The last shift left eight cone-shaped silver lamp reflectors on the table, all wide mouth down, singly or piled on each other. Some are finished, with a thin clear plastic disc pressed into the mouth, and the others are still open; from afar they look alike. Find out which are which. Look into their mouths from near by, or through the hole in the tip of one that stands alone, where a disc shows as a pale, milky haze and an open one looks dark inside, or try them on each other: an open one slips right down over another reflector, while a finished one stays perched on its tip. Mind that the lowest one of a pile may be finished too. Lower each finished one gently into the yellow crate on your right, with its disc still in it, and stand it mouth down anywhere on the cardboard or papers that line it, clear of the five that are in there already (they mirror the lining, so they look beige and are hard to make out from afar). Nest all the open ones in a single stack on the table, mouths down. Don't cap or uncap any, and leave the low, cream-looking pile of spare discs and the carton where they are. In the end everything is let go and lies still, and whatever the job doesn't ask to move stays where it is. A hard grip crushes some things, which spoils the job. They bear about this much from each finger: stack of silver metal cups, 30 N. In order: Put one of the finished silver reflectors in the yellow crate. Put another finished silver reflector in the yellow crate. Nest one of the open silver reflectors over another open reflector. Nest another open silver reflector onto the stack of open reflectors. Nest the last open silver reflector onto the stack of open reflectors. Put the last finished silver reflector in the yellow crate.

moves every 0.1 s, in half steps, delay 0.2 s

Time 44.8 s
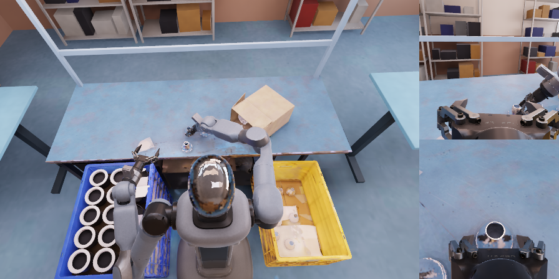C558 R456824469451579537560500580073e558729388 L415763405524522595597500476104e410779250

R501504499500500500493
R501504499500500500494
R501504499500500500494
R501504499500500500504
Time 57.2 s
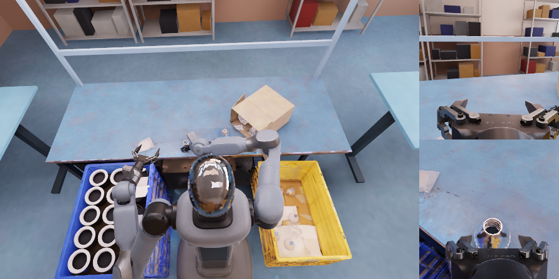C558 R459814434466579551583499556085e573730385 L415763405524522595597500476104e410779250

R614478519500514500500e595508466
R623490533499516501500e600516456
R635500546499520501500
R632500543499518501500
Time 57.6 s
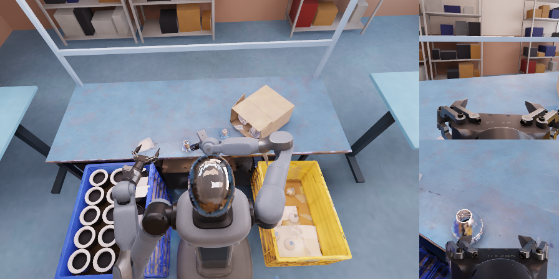C558 R481809438471579554588499548085e588728380 L415763405524522595597500476104e410779250

R629498546500516500500
R629496548500516500500e573502446
R608498540500514500500e558506454
R594500534501514501500
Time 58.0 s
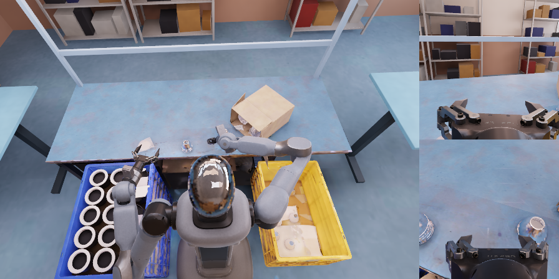C558 R511809448479579558594499535085e605728369 L415763405524522595597500476104e410779250

R558500520500508500500
R540500515
R514498506
R507498505
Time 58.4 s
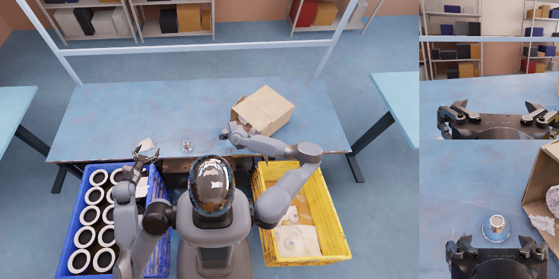C558 R523809452482579558595499530085e612728364 L415763405524522595597500476104e410779250

hold
R496498501
R496498501
R494498500
R496498498
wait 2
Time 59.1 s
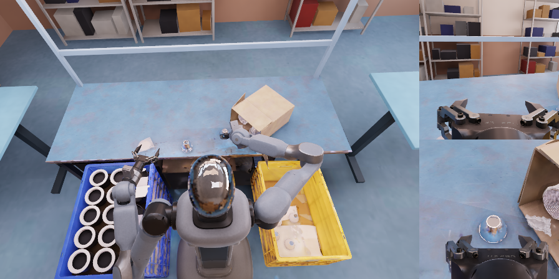C558 R523809453482579559595499530085e612727364 L415763405524522595597500476104e410779250

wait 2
R495512510
R492524521
R492544536500502500500
R493558546
R496560541
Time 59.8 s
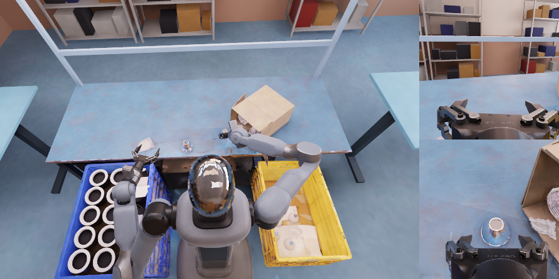C558 R521813457481579559595500531085e609729366 L415763405524522595597500476104e410779250

R500554533
R503542521
R504532513
R505516509500502500494
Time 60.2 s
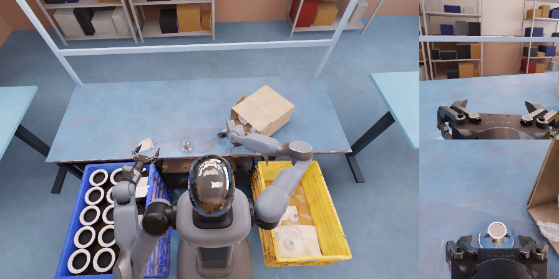C558 R519823463481579559595500530085e604733370 L415763405524522595597500476104e410779250

R503508503500502500494
R501504501500500500487
R503504500500500500487
R503504500500500500487
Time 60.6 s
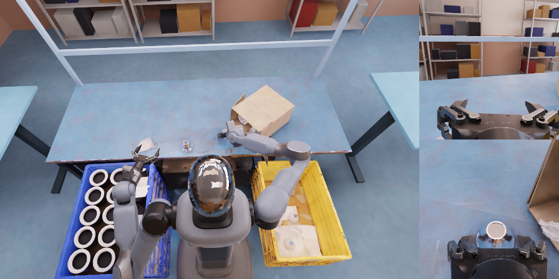C558 R519824464481579559595500530078e603734370 L415763405524522595597500476104e410779250

R503504500500502500490
R503504500500502500493
R503504500499500499494e498492504
R501502499499500499494e498492504
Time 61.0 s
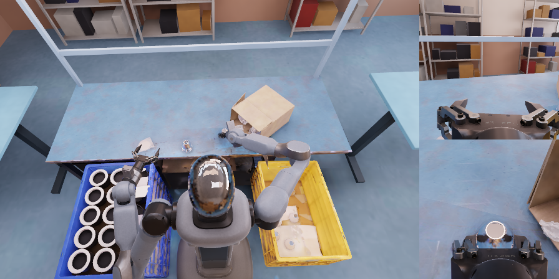C558 R519824464482579559596500530070e603734370 L415763405524522595597500476104e410779250

R501502499500500500504
R501502499
R503502497
R503502497
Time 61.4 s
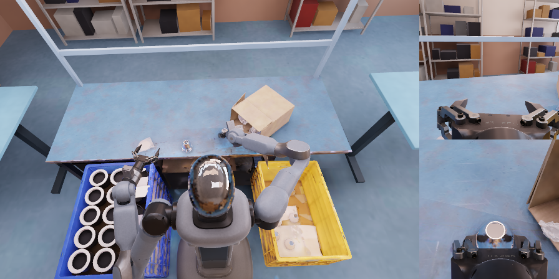C558 R519824464482579559596500530070e603733370 L415763405524522595597500476104e410779250

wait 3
R502486496
R502468496
R507460481
R510456469
R523472436504500502500
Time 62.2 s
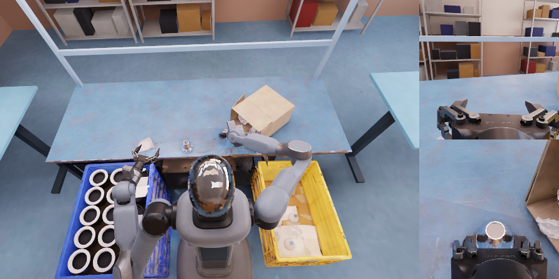C558 R521821461482579558596499529070e606732368 L415763405524522595597500476104e410779250

R529480415
R536490396
R535490391503498503500e567508419
R528488408e555512424
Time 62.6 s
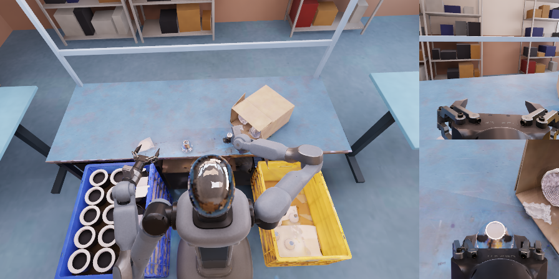C558 R529819446483579559596499529070e616730359 L415763405524522595597500476104e410779250

R517490423
R508486455
R507488472504500502500
R502490487
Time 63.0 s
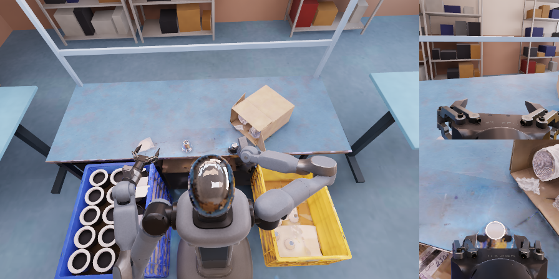C558 R535818430482578560596500529070e625730347 L415763405524522595597500476104e410779250

R497492497
R497492505
R497492505
R497492505
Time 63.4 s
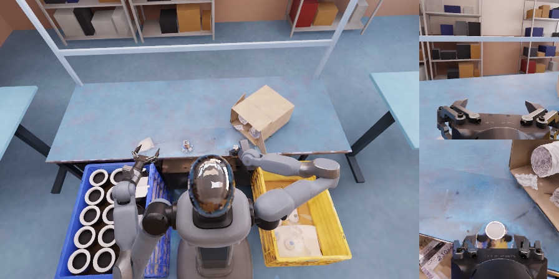C558 R536818428482578560596500529070e626730345 L415763405524522595597500476104e410779250

R497492505
R497492505
R497494505
R498496504
R497496503
R499498501
hold
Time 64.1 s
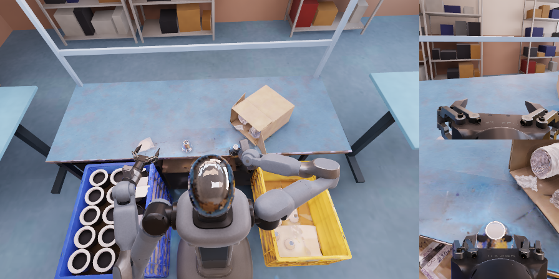C558 R536817428482577561596500529070e626730345 L415763405524522595597500476104e410779250

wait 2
R510500481
R518500460
R534508421500500500500
R541512396
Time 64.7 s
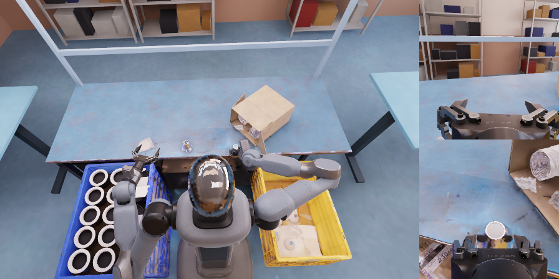C558 R537816426482577562596499529070e629729340 L415763405524522595597500476104e410779250

R550528373499498501500
R550536367e538480383
R555556360499500501500e529478391
R552564366
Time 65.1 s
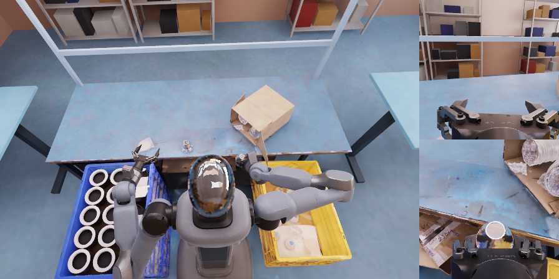C558 R547820404481575564595499530070e635724324 L415763405524522595597500476104e410779250

R564572371
R579570381496502501500
R609562411
R632558428493504498500
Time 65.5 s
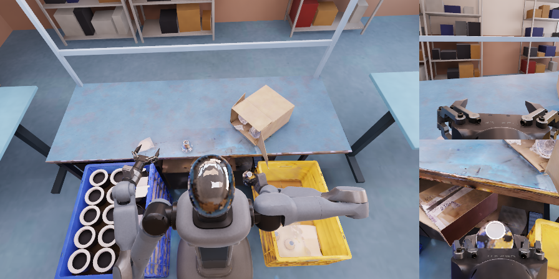C558 R559831381479573565595500530070e639717308 L415763405524522595597500476104e410779250

R651542465493506495500
R654532486492506497500
R648542513495506497500
R641558529496506496500e502504520
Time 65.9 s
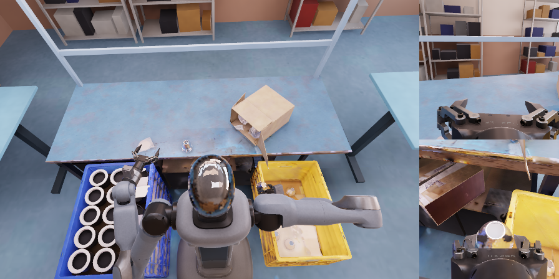C558 R584840371480576561596503528070e639708299 L415763405524522595597500476104e410779250

R607590539495504497500e506550551
R578616540495504497500
R539634540493504498500
R521636548493504498500
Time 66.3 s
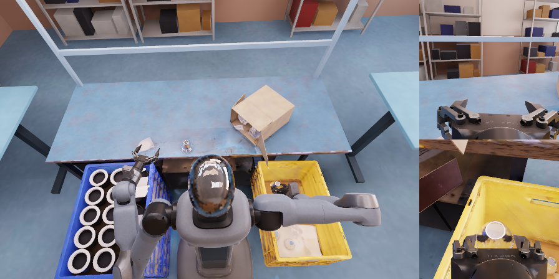C558 R604856379482578560597504525070e638715304 L415763405524522595597500476104e410779250

R504638547494504500500
R507638547493504498500
R506642537493504498500
R510644532495504497500e443632524
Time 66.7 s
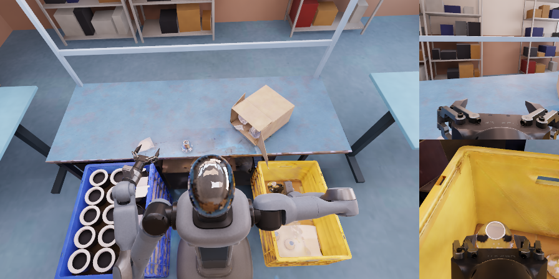C558 R603887390483581556597506522070e632742317 L415763405524522595597500476104e410779250

R511638512e437626505
R517628498
R520600490
R520574493
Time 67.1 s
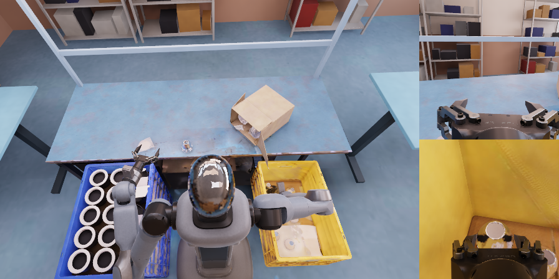C558 R601910393483582555597506522070e623761322 L415763405524522595597500476104e410779250

R522550494
R516536494
R513524496
R510520496e481522490
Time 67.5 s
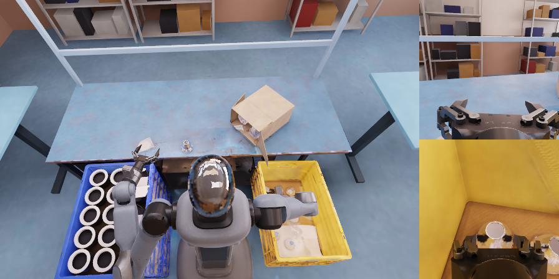C558 R602921393484582555598505521070e614773323 L415763405524522595597500476104e410779250

R507512496501502499517e491514490
R507506493500502500517
R506502495499500499514
R503502495499500499505
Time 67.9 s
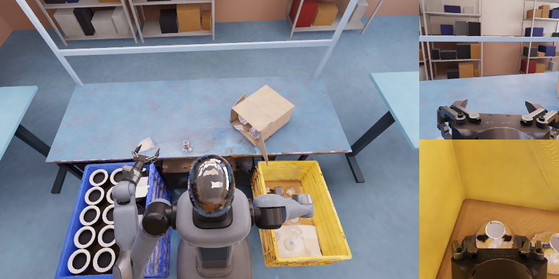C558 R603924393484582556598505521082e611776322 L415763405524522595597500476104e410779250

R503502497
R504500496
R504500496
hold
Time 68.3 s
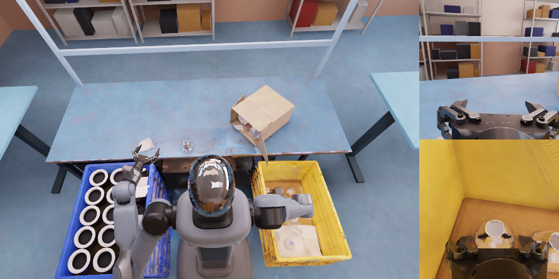C558 R603924392485582555598504521086e611776322 L415763405524522595597500476104e410779250

hold
hold
R500486497
R503472495
R502444487
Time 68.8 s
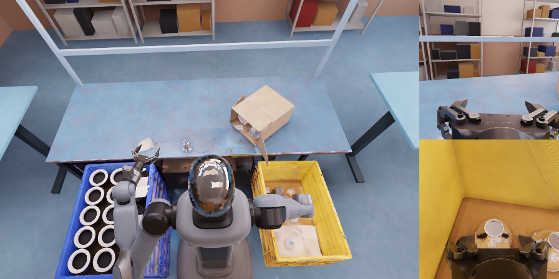C558 R604923392485582555598504520086e614773322 L415763405524522595597500476104e410779250

R498422483
R496412474
R492416467
R489438472e537446467
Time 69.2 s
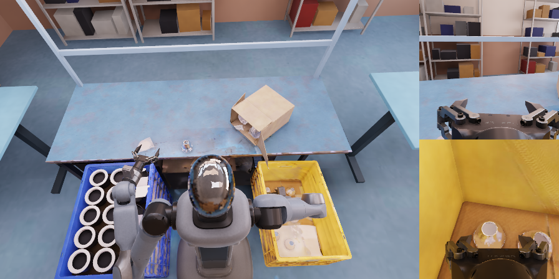C558 R607909388486582555598503520086e623763318 L415763405524522595597500476104e410779250

R491460478e523466472
R492480491
R496492498
R497498503
